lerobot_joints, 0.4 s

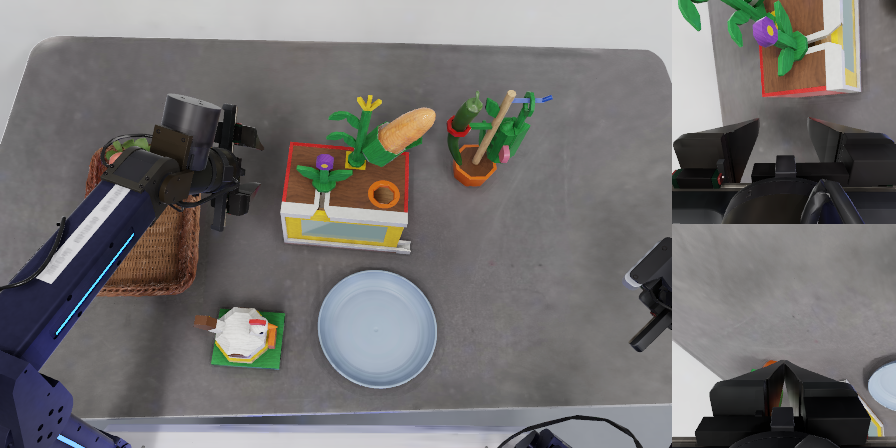R joints -40 68 78 -76 -18 -82, 225 -420 237, 47 0 -88, -64 69 -34, 0. L joints -21 96 85 -37 11 -100, 419 104 195, 51 -41 -76, -79 12 -60, 49. Camera 11 10 865, 43 -3 -90, 0 -100 4
{"right_j1.pos": -40.4, "right_j2.pos": 68.2, "right_j3.pos": 77.8, "right_j4.pos": -75.7, "right_j5.pos": -18.4, "right_j6.pos": -82.5, "right_grip.pos": 0, "left_j1.pos": -20.7, "left_j2.pos": 95.9, "left_j3.pos": 85.1, "left_j4.pos": -37.3, "left_j5.pos": 10.9, "left_j6.pos": -99.6, "left_grip.pos": 57}

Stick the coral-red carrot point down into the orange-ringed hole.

{"right_j1.pos": -40.4, "right_j2.pos": 68.2, "right_j3.pos": 77.8, "right_j4.pos": -75.7, "right_j5.pos": -18.4, "right_j6.pos": -82.5, "right_grip.pos": 0, "left_j1.pos": -10.4, "left_j2.pos": 111.3, "left_j3.pos": 110.8, "left_j4.pos": -70.4, "left_j5.pos": 6.7, "left_j6.pos": -55.3, "left_grip.pos": 58}
